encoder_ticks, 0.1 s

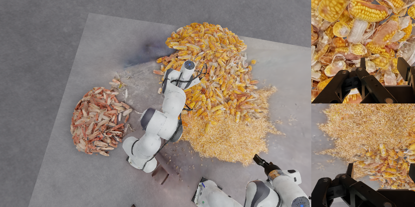R joints -2 -62 -7 -160 -3 125 -8, 348 -352 383, 45 0 -89, -1 100 0, 88. L joints -15 26 16 -108 -10 135 -52, 646 305 131, 6 0 -100, -84 54 -5, 55. Camera 136 268 1374, 19 11 -98, 50 -87 0
2020,1344,1966,224,2015,3474,1961,88,1877,2339,2234,819,1935,3588,1457,55

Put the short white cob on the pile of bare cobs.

2020,1344,1966,224,2015,3474,1961,88,1948,2220,2227,650,1980,3625,1774,57
